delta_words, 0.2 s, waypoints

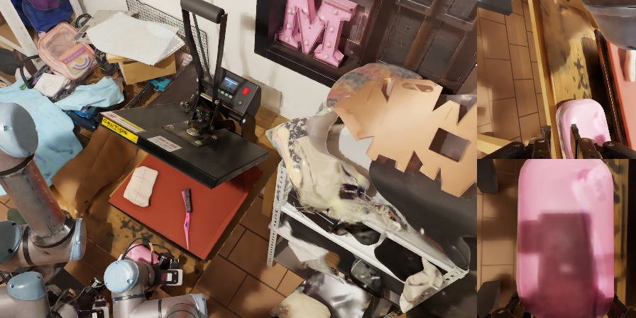R -222 1288 361, 17 95 25, 50 -30 81, 86. L -378 1249 339, 33 66 67, 50 -73 47, 23. Camera 1318, 0 85 52, 100 0 0

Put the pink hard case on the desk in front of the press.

R tipaway 0 open 1 L right 0 open 1
